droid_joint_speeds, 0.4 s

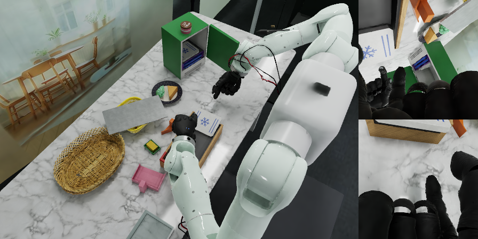R joints -70 -12 35 -112 108 37 -28, 344 -222 98, 53 79 -30, 17 24 95, 31, tips 1 -122 200, 0 -164 191, -9 -130 105, 7 -131 92, 23 -123 99. L joints 92 -50 -55 -111 90 -22 9, 340 5 123, 14 -41 -90, 60 -69 41, 58, tips -44 109 208, -44 184 193, -21 130 100, -12 126 86, 11 123 92. Camera 24 545 1079, 32 -48 -82, -83 -55 0

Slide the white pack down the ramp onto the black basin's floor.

[0.02, 0.06, 0.09, 0.02, 0.73, -0.28, -0.54, 0.51, -0.014, 0.015, 0.006, -0.008, -0.015, 0.005, 0.000, 0.000, 0.000, 0.000, 0.000, 0.000, 0.000, 0.000, 0.000, 0.00, 0.00, 0.00, 0.00, 0.00, 0.00, 0.00, 0.37, 0.000, 0.000, 0.000, 0.000, 0.000, 0.000, 0.000, 0.000, 0.000, 0.000, 0.000, 0.000, 0.000, 0.000, 0.000]
